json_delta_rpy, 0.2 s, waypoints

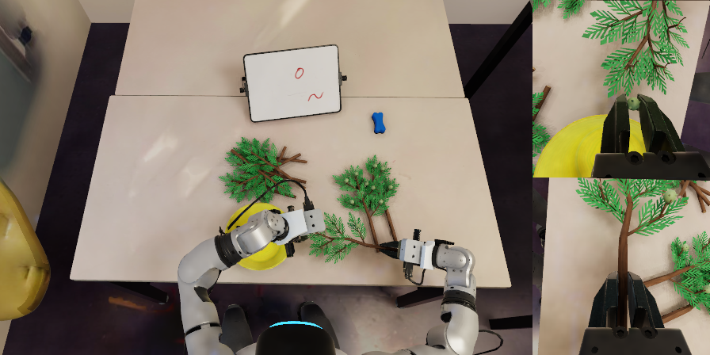R 283 -229 71, 26 79 -56, 96 -14 25, 8. L 303 -29 107, 16 -50 -85, -97 -22 -5, 11. Camera 59 41 1008, 40 3 -92, 3 -100 -1

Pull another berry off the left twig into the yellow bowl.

{"right": {"position": {"x": 0.0, "y": 0.1, "z": -0.1}, "grip": 0.00}, "left": {"position": {"x": 17.2, "y": 33.7, "z": -1.3}, "rotation": {"roll": -0.5, "pitch": 2.0, "yaw": 4.0}, "grip": 0.11}}
